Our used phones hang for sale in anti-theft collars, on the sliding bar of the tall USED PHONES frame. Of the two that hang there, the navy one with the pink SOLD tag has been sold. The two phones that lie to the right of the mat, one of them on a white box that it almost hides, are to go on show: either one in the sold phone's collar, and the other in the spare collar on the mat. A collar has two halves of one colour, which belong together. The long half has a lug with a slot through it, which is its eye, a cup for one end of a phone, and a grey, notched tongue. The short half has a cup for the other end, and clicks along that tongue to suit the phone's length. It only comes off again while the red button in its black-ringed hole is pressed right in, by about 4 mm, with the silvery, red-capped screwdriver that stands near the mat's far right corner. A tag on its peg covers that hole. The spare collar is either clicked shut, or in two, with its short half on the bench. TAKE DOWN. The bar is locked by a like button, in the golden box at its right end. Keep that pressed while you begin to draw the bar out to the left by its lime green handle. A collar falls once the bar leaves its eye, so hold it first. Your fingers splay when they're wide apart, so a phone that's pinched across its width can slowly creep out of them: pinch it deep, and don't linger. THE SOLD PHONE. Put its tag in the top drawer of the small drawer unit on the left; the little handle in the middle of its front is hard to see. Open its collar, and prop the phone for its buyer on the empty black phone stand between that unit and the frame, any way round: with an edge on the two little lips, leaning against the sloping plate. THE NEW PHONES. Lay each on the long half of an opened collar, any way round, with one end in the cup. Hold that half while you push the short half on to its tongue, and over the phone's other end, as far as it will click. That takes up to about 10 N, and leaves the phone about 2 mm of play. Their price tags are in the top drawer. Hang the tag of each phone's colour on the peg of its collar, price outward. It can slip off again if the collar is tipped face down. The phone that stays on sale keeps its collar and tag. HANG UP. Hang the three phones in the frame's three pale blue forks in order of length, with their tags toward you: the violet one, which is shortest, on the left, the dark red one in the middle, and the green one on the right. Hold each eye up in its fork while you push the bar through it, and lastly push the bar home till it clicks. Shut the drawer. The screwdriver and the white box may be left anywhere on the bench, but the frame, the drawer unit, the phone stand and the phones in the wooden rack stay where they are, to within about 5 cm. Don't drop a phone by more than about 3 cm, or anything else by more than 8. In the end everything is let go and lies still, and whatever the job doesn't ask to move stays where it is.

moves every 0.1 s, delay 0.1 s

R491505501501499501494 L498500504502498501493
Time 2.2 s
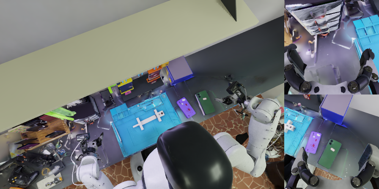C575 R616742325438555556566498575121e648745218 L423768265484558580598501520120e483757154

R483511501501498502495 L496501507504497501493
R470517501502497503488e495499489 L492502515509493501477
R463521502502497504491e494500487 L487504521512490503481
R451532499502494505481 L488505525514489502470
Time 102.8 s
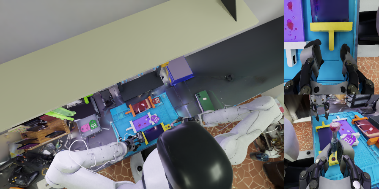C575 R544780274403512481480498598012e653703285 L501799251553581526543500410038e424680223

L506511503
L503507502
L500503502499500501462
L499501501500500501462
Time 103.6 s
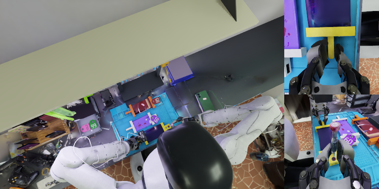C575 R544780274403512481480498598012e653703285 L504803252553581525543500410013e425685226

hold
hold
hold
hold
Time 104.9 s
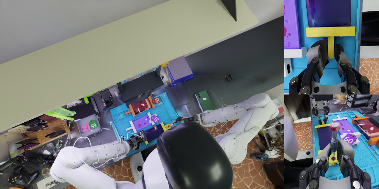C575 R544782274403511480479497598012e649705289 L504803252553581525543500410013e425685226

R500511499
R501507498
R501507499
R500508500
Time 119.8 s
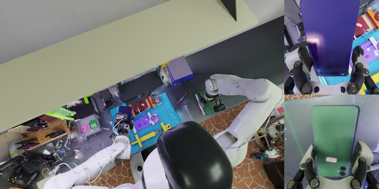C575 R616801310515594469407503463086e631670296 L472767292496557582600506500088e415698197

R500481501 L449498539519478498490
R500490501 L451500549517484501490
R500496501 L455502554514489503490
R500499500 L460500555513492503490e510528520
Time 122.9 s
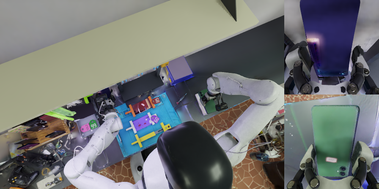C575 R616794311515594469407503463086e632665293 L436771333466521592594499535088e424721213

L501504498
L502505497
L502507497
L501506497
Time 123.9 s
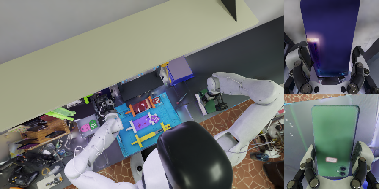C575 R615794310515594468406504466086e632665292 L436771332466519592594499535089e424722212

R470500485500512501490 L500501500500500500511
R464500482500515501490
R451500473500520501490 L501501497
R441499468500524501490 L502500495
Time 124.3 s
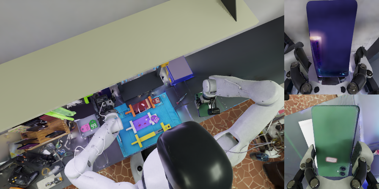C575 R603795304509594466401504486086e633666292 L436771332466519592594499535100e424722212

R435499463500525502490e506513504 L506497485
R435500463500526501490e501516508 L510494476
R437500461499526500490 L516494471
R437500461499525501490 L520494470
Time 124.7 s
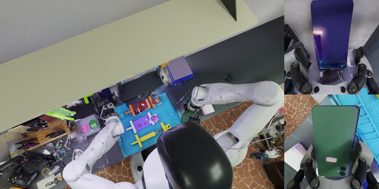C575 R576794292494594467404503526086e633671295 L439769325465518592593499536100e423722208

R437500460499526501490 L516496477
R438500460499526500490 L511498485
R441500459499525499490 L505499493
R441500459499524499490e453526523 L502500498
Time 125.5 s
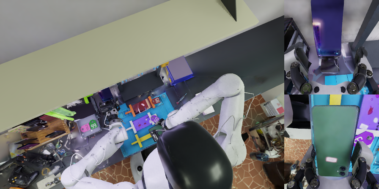C575 R528794267472594481449502586086e602686310 L444768317466519592594499535100e421722203

R471516483500505500490e467531503
R474522484e470533500
R480519488
R486514491
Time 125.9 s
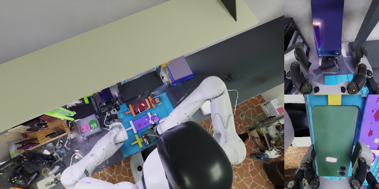C575 R517801260471594482454502589086e589696311 L444768317466519592594499535100e421722203

R492507496
R496502498
R498500500
hold
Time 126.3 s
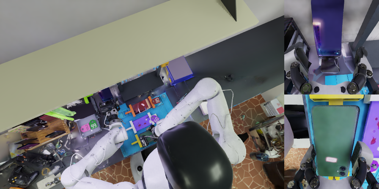C575 R514803259471594482454503589086e585699310 L444768317466519592594499535100e421722203

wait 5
R499501500
R498502500499499501490
R497503500
R499504500
R500505500
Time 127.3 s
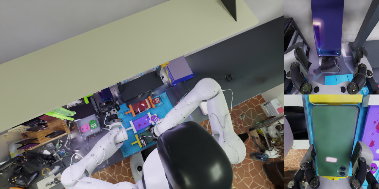C575 R513804259470594481453503588086e585700310 L444768317466519592594499535100e421722203

R501505499
R501505500
R501505500
R501504500
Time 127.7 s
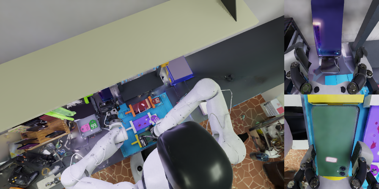C575 R513805259470593481453503588086e584701310 L444768317466519592594499535100e421722203

R501504500
R501505500
R501505500
R501505499
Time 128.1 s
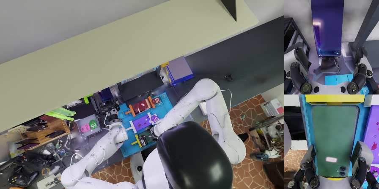C575 R513807259470594481453503588086e584702310 L444768317466519592594499535100e421722203

R501504499
R501504500
R501505500
R501506500
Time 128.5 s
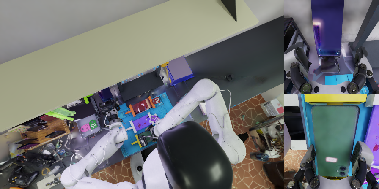C575 R512808259470593481453503588086e583703310 L444768317466519592594499535100e421722203

R500500500
hold
hold
hold
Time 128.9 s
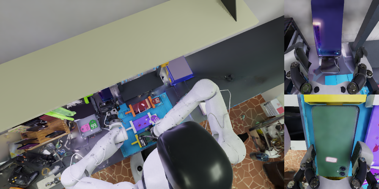C575 R512808259470593481453503588086e583703310 L444768317466519592594499535100e421721203

R498499499
R496499498
R493499497 L504501494497500499500
R491500496 L508502489494501498500
R493500497500500501514 L519504478487502495500
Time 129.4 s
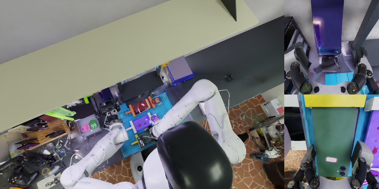C575 R510808258470594481453503588085e582703310 L445768316466521592594500535100e421719203

R497500498500500501512 L526505468481503493500
R500500499500500500509 L533505459480510495500
L532504454481516499500e490452495
R501495500 L526510454484522501495e492457482
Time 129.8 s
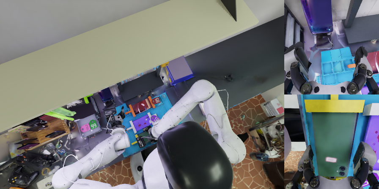C575 R509808258470593481453503588096e580703309 L456773302477548585597500525100e417706202

R501490500 L519509459489526503495
R501483501 L513513457490527504484
R503479502 L513514457491528504487
R510484506 L511515457491528504480
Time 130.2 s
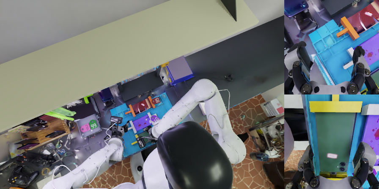C575 R510803257470594481453503588096e582701310 L468778285509561578599506485088e415692192

R517491509e524496504 L512514458491529504486e503497458
R529496514501501500488e537498504 L511514458492528504480e504503461
R538498517500501499488 L510514459492527504487
R552499522500501498477 L511515460492528505481
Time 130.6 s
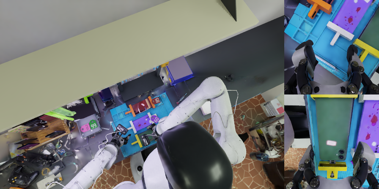C575 R520799262470593481453503588086e597698310 L479786263539573556578505438061e416690177

R559498527500502499483 L511514461492528505487
R556498525500502499479e575494485 L508512467493523504485e500501501
R548498522501502500487e570500479 L506510474494519503491e499501504
R533499514500502500490 L505507481496514502491
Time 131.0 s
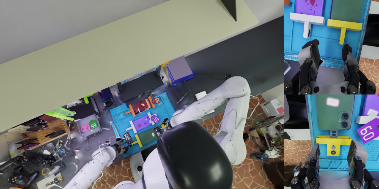C575 R539799271470594482453502588062e618694308 L484791249551579535554502416044e416689176

R521499508499502499495 L504506485497511502495
R509499505 L502503492498505501500
R503500502 L499502498
L499501499
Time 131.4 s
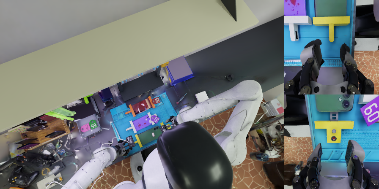C575 R547799274471594482455503589055e630694303 L486792244553581526543500410037e415689179

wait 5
R497505499 L503504502
R495510497 L507508503
R495517496 L513515505
R495521496 L517520506
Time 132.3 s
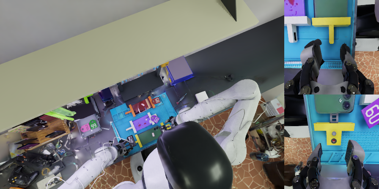C575 R546801274471594482455503589055e628695304 L488795245553581526544500410037e415689184

R497518498 L515519504
R499512498 L512516502
R500506499500500500467e501508500 L507511502
R500502499500500500467e503506499 L505506502
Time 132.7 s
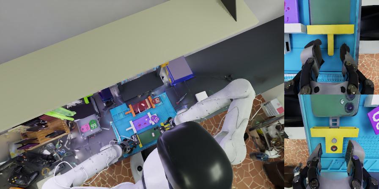C575 R545807273471594482455503589049e624698306 L493802247553581525543500410037e415691196

R500501500500501500478 L502502502500500500463
R500501500500500500484 L501500501501500500463e500503497
R500500500500500500484 L500500501501500500477e499503496
R500500500500500500484 L500500501500500500488
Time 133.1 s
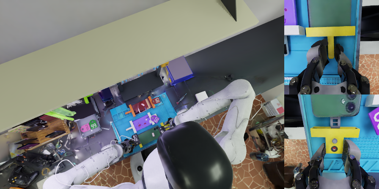C575 R545807273470594482455503589039e624700306 L494803247553581525543500410013e415692198

L500500501500500500488
L500500501500500500488
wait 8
R500500501500499500490
R499499502500498500490
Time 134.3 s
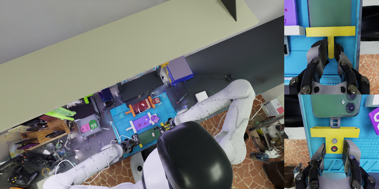C575 R545807273470594482454503589039e624700306 L494803247553581525543500410013e415693198

R497499501
R494499499501499500490
R492499497
R491499495
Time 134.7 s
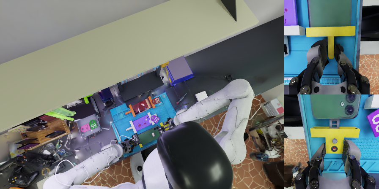C575 R543807273471594482453502588039e623700307 L494803247553581525543500410013e415693198

R494499497
R493499497
R491499496
R493499497
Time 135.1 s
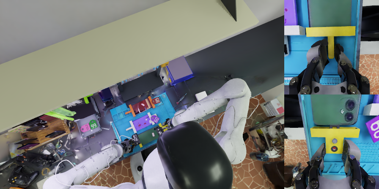C575 R541807272471594482453502588039e620700308 L494803247553581525543500410013e415693198

R493500497
R491499496
R492499496
R492499496
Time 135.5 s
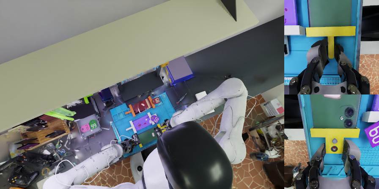C575 R538807271471594482453502588039e617701309 L494803247553581525543500410013e415693198

R491499496
R493499497e497506500
R492499496e497507500
R491499495
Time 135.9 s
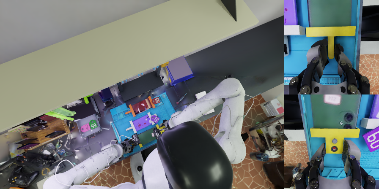C575 R536807270471594482453502588039e614703309 L494803247553581525543500410013e415693198

R492499496
R500500500500500500490
hold
hold
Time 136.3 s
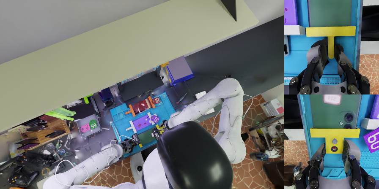C575 R536807270473595483454503589039e613703309 L494803247553581525543500410013e415693198

hold
hold
R499500499500500500517 L500500500500500500522
R499500500500500500517 L500500500500500500522
R499500500500500500513 L500500500500500500518
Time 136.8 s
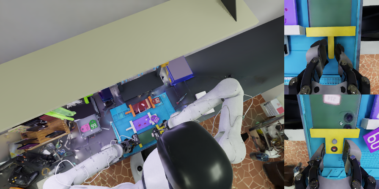C575 R536807270473595483454503589052e613703309 L494803247553581525543500410030e415693197

hold
R500495500 L496494498
R500491500 L493489497
R499478501 L488482497
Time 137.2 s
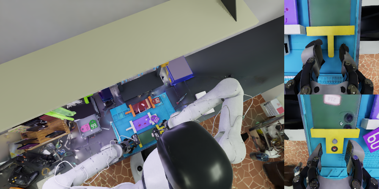C575 R536807269473595483454503589054e614702309 L493802247553581525543500410034e415692195

R499469502500499501500 L484476498
R495469509498499507500 L482475508500501502500
R494473515496500510500e541495486 L482477516500503503500
R494477523494500514500e548501480 L476471527500505505500e501491495
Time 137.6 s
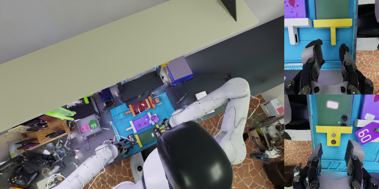C575 R535795271467592478452503588054e624698306 L487792247552582522541498409034e415687186

R492478526492500517500 L469465536499505508500e501488502
R492475536489501521500 L464458545500506509500
R490471542487500526500 L461454547500508509500
R491470548487501527500 L460459543500507509500
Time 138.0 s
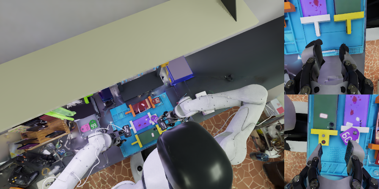C575 R530784279445575464448503585054e639699298 L476779259547587515533498406034e416682188

R493472547487501526500 L462464538500505508500
R497475545488503525500e506517494 L460473528499501506500
R501478544489504525500e502519497 L455478523500498506500
R507480541489506525500 L451485513500495504500
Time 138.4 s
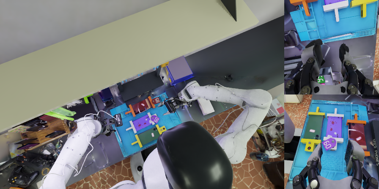C575 R527769297421540453448497585054e644704294 L460767272539591511528500404034e418674195

R511483541490507524500 L448489508500493503500
R515485541490509524500 L447493504500492502500
R518487541491510524500 L447495501499492503500e513469513
R522488542491511525500 L457499499498493504500e511478512
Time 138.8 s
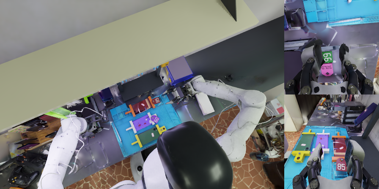C575 R533757316408494461462492592054e641711295 L439763275535592514537500407034e420668196

R524487544490512526500 L468502499498495505500
R522490539491511522500 L481508499498497505515
R518492533493510519500e488527499 L488513500497498506515
R511495522495507513500e495529492 L493513499497499506531e510488520
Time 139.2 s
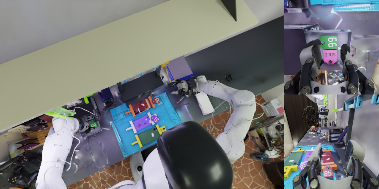C575 R543749333412458478479493598054e637720296 L429766276527595513542501409047e423663200

R507498513496505508500 L495511499498500505523e511486520
R504499506498503504500 L496506497498500503513
R502500502 L499502497
hold
